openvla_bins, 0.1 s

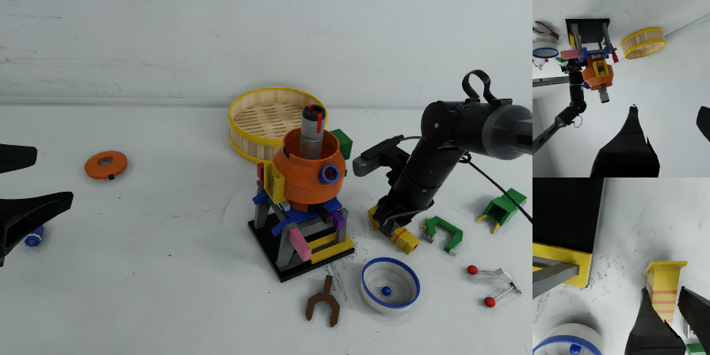R 214 76 646, -11 66 75, 79 -40 46, 35. L -218 3 366, 57 -22 79, -70 -64 32, 63. Camera 515, 1 -74 -67

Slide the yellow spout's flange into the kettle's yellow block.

128 128 128 128 128 128 92 128 128 128 128 128 128 160
